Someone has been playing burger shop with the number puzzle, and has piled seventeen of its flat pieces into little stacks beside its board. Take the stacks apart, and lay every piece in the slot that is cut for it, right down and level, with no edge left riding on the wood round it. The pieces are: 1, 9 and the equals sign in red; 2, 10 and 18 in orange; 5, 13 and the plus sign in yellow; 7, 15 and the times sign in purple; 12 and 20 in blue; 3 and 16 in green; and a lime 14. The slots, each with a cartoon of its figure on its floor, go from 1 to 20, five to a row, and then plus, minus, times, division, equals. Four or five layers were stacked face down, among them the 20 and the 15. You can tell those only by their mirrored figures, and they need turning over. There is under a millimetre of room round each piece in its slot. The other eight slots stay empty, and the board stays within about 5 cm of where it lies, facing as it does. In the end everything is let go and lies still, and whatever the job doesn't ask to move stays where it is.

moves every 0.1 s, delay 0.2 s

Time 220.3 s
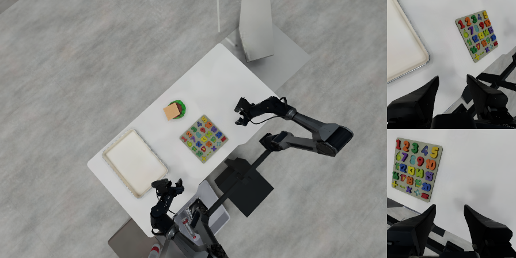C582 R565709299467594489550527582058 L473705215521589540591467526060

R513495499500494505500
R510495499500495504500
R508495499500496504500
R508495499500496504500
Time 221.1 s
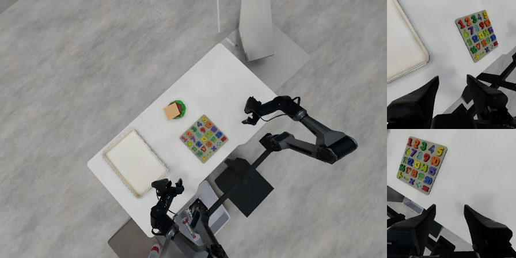C582 R573706300459590489539529587058 L473705215521589540591467526060

R500498498
hold
hold
hold
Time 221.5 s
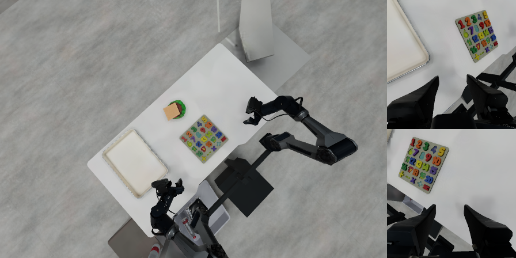C582 R574705299457590489537529588058 L473705215521589540591467526060

hold
hold
hold
hold
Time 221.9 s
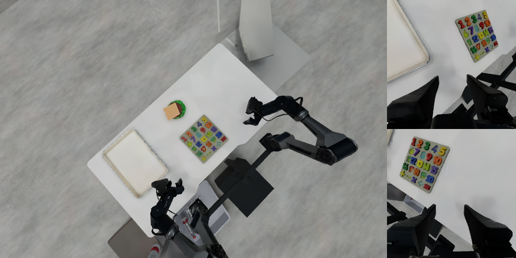C582 R574705299457589487537530588058 L473705215521589540591467526060

hold
hold
hold
hold
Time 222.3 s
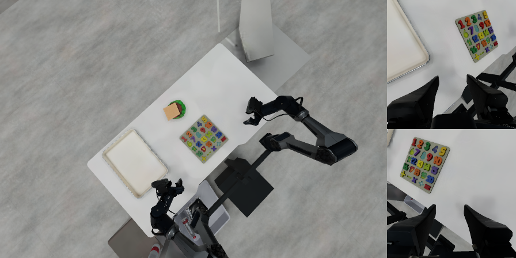C582 R574705299457589487537530588058 L473705215521589540591467526060

hold
hold
hold
hold
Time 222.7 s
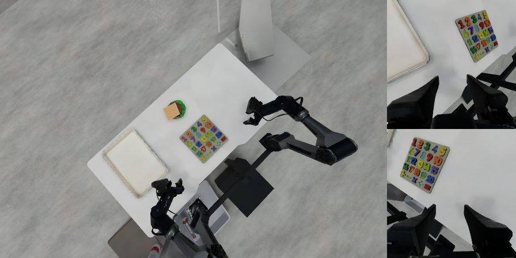C582 R574705299457589487537530588058 L473705215521589540591467526060

hold
hold
hold
hold
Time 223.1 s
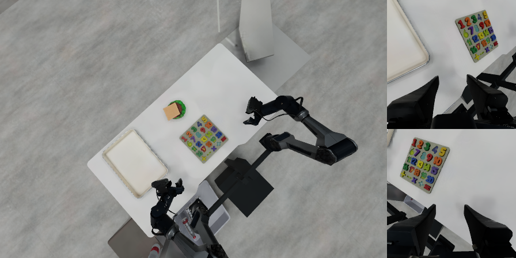C582 R574705299457589488537530588058 L473705215521589540591467526060

done
